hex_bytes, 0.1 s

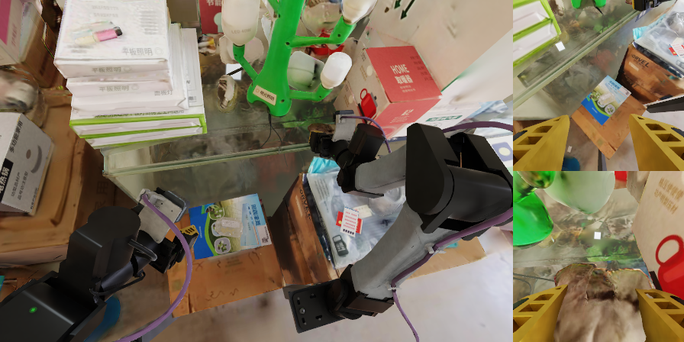R 279 602 404, -12 49 86, 99 0 14, 59. L -101 500 110, 39 68 63, 85 0 -53, 61. Camera 615, 11 91 41, 99 -12 0

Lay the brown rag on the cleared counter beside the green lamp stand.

8017F77EA7F37EC8137E2800800800800800800565
